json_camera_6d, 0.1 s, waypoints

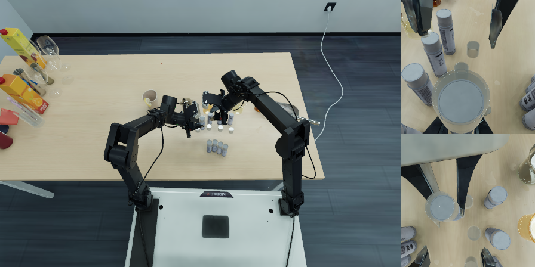R 53 -82 950, -55 40 73, 3 -87 49, 43. L 3 -46 995, 86 13 50, 15 86 -48, 23. Camera 957, -1 -47 -88
{"right": {"position": [0.053, -0.082, 0.950], "rotation": [-0.835, -0.291, -0.468, 0.028, -0.870, 0.492], "gripper": 0.043}, "left": {"position": [0.003, -0.046, 0.995], "rotation": [0.491, -0.486, -0.723, 0.146, 0.864, -0.481], "gripper": 0.023}}

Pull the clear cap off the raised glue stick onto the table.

{"right": {"position": [0.051, -0.084, 0.950], "rotation": [-0.830, -0.291, -0.475, 0.031, -0.875, 0.482], "gripper": 0.044}, "left": {"position": [0.008, -0.056, 0.998], "rotation": [0.488, -0.484, -0.726, 0.150, 0.866, -0.477], "gripper": 0.000}}
